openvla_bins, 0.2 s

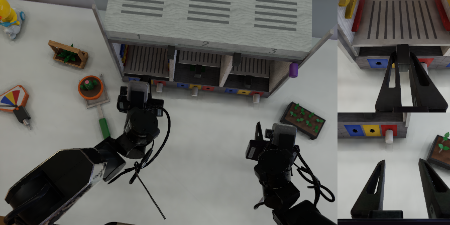R 237 37 790, 11 -71 70, 99 12 -3, 41. L -59 -74 834, 11 -82 56, 99 11 -2, 14. Camera 855, 0 -26 -97

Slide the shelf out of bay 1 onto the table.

128 128 128 128 128 128 110 125 149 122 128 129 129 0
